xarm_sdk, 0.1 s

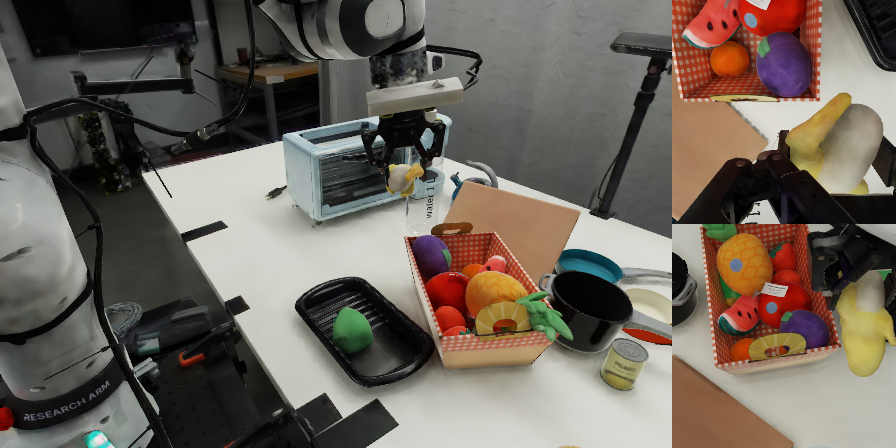R 555 29 222, 9 -6 -99, -83 54 -11, 60. Camera 95 -462 512, 46 74 -50, 83 -55 -4
arm.set_servo_cartesian([554.7, 29.3, 222.0, -173.9, 0.1, -123.1])
arm.set_gripper_position(577)

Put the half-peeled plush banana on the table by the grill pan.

arm.set_servo_cartesian([540.3, 58.4, 220.0, -172.3, -0.3, -124.1])
arm.set_gripper_position(193)
